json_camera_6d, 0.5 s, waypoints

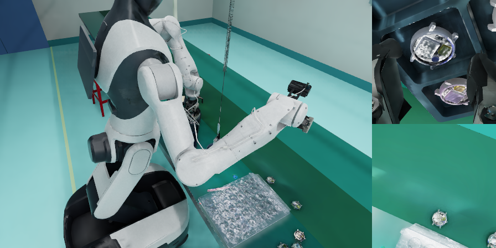R 409 -17 862, 50 8 86, 78 39 -49, 120. L 37 -38 1397, 0 78 62, -85 -33 41, 44. Camera 886, 0 -78 -62
{"right": {"position": [0.409, -0.017, 0.862], "rotation": [0.372, -0.919, -0.133, 0.781, 0.387, -0.490], "gripper": 0.120}, "left": {"position": [0.037, -0.038, 1.397], "rotation": [-0.523, 0.529, -0.669, -0.852, -0.325, 0.409], "gripper": 0.044}}

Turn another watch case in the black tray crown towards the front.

{"right": {"position": [0.409, -0.017, 0.862], "rotation": [0.372, -0.919, -0.133, 0.781, 0.387, -0.490], "gripper": 0.120}, "left": {"position": [0.042, -0.022, 1.414], "rotation": [-0.537, 0.531, -0.656, -0.844, -0.333, 0.421], "gripper": 0.043}}
